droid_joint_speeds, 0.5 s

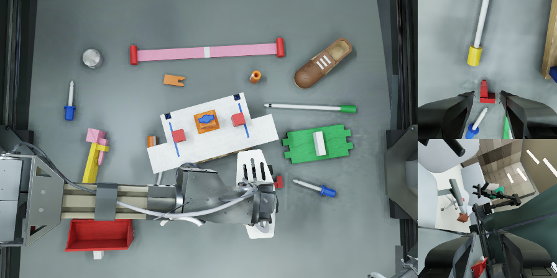R joints 46 -13 72 12 -59 -77, -232 -191 196, -60 80 -3, 25 22 94, 31. L joints -3 40 -22 4 58 166, -24 -117 43, 4 -24 -97, 99 13 1, 30. Camera 24 -4 714, 7 0 -100, 0 -100 -1

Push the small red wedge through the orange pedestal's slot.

[-0.01, 0.00, 0.00, -0.01, 0.00, 0.00, 0.53, 0.00, 0.06, -0.01, 0.00, -0.06, 0.00, 0.53]
